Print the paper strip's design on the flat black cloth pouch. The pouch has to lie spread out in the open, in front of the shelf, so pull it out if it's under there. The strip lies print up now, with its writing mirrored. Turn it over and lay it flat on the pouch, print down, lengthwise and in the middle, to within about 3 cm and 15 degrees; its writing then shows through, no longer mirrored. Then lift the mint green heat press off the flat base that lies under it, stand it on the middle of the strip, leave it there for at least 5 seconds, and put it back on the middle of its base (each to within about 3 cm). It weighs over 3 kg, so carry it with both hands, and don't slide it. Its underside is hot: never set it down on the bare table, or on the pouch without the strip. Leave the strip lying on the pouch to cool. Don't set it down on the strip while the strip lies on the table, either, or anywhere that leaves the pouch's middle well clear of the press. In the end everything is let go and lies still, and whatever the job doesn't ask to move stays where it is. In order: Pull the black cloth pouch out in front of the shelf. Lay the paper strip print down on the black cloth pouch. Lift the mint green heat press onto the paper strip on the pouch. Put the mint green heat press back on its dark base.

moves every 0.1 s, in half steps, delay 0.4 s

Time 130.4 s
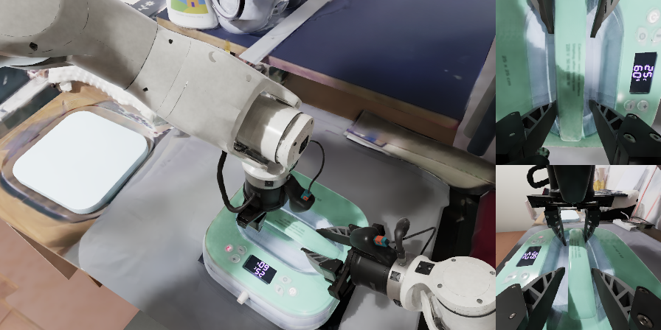C553 R529656322431547555563501578046e561598214 L509660336499600499444499417046e447548329

hold
hold
hold
hold
hold
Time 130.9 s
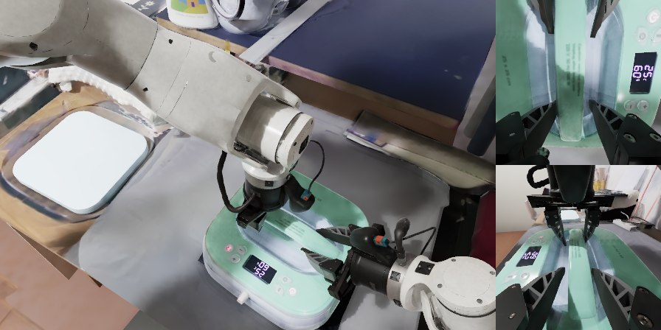C553 R529656322431547555563501578046e561598214 L509660336499600499444499417046e447548329

hold
hold
hold
hold
hold
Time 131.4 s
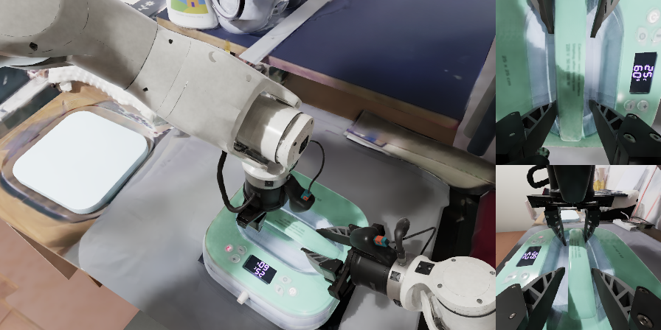C553 R529656322431547555563501578046e561598214 L509660336499600499444499417046e447548329

hold
hold
hold
hold
hold
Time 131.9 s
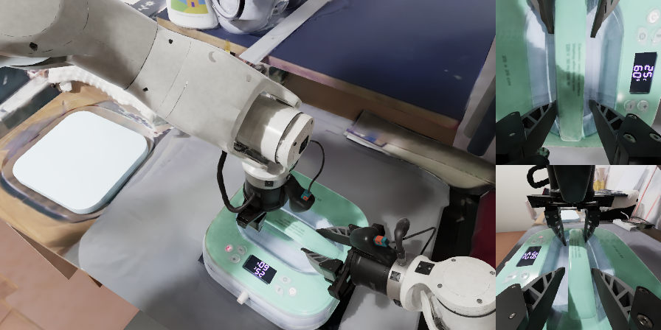C553 R529656322431547555563501578046e561598214 L509660336499600499444499417046e447548329

hold
hold
hold
hold
hold
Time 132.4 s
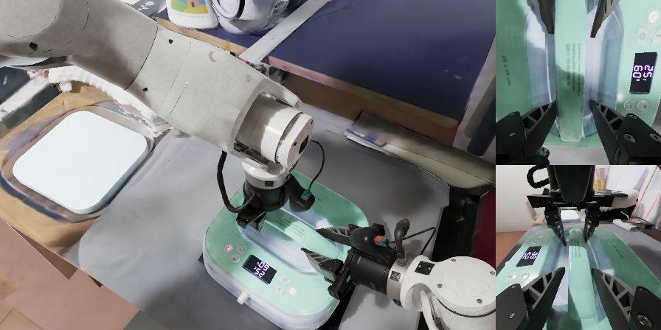C553 R529657322431547555563501578046e561598214 L509660336499600499444499417046e447548329

hold
hold
hold
hold
hold
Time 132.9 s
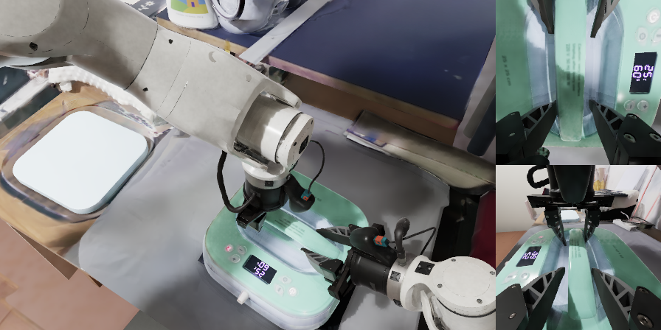C553 R529657322431547555563501578046e561598214 L509660336499600499444499417046e447548329

hold
hold
R503502503 L501500504
R504504505 L505500507
R503502503500500500460 L502500506500500500460
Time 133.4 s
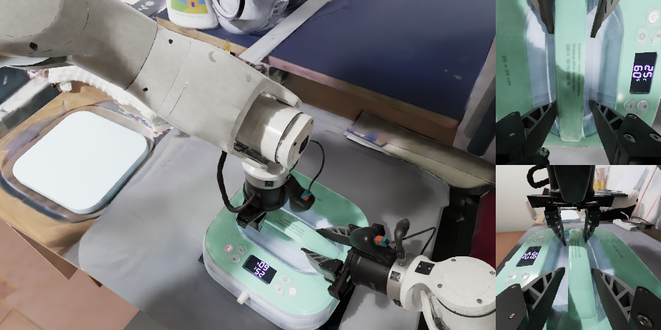C553 R529657322431547555563501578046e560598214 L509660336499600499444499417046e447548329

R503498501502500499460 L498500501500500500460
R499498498500500500467 L497502499501500502468
R499498498500500500466 L497502499501500502467
R499498498500500500466 L498502501500500500467
hold
hold
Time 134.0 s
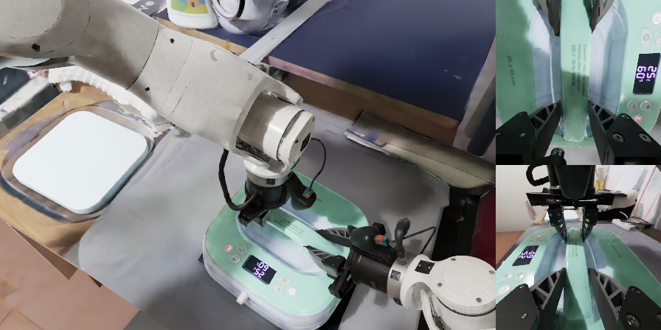C553 R529657322431547556563500578035e560599214 L510660336499600500444499417034e447548329

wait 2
L498500501
R500496500
R500494500 L500498500
R501492502 L501496502
R501488502 L501494502
R503484503 L501490504e507488491
R504476505 L502484506e506484489
R505468509 L504478509
R507462512 L505472513
R506456515 L506468515
